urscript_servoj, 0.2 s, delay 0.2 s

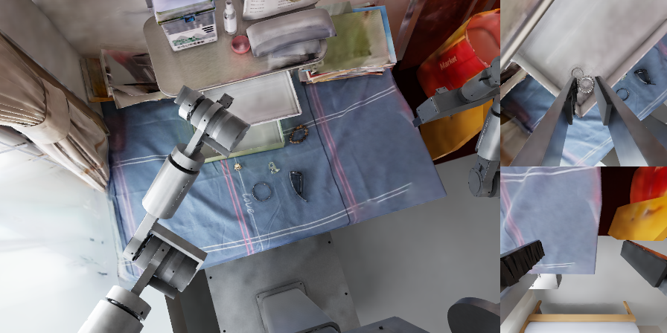R joints 121 -60 -71 -103 9 140 -9, 415 -528 201, 0 -1 -100, 3 -100 1, 96. L joints 32 110 -62 -54 -8 102 -3, 553 37 255, 20 -20 -96, -75 -67 -1, 20. Camera 225 65 1198, 19 -6 -98, -27 -96 0
servoj([2.1122, -1.0557, -1.2417, -1.7960, 0.1600, 2.4513, -0.1560]) # right
rq_move(1) # right
servoj([0.5503, 1.9246, -1.0782, -0.9342, -0.1448, 1.7789, -0.0590]) # left
rq_move(201) # left

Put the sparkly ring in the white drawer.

servoj([0.4861, 1.9467, -1.1084, -0.7545, -0.1531, 1.6010, -0.0442]) # left
rq_move(255) # left
